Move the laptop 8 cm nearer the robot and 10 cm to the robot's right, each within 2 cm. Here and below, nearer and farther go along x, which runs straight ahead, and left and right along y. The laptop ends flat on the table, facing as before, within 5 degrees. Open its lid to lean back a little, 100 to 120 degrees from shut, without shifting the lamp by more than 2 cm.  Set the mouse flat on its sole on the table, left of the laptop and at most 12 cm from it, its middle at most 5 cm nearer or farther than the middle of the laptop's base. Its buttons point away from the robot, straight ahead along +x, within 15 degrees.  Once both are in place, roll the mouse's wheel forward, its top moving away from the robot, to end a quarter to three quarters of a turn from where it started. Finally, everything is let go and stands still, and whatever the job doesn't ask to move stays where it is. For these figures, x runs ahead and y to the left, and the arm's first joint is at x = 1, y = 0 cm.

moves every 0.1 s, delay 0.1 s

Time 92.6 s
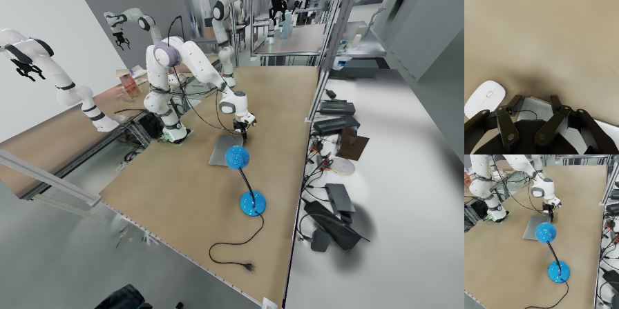C548 R498693448501600500516500401063e414543466

R485501488
R485500488
R485500488
R485500488
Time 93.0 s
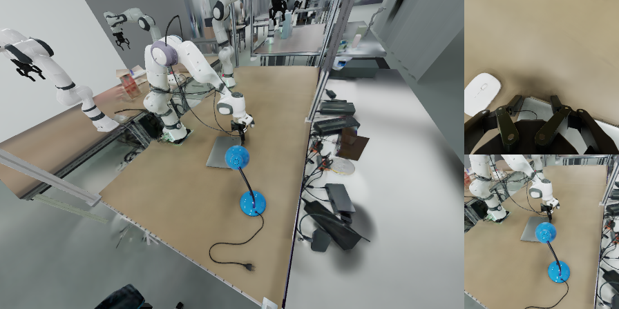C548 R494693445501600500516500401063e413541465

R487500489
R487500490
R489500491
R490499492
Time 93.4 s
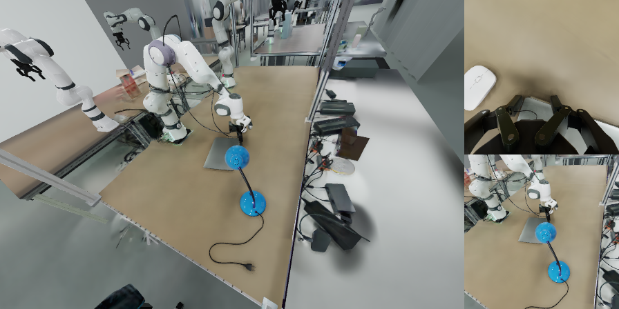C548 R491693442501600500516500401063e411540464

R489500492
R490500493
R491500493
R492501494
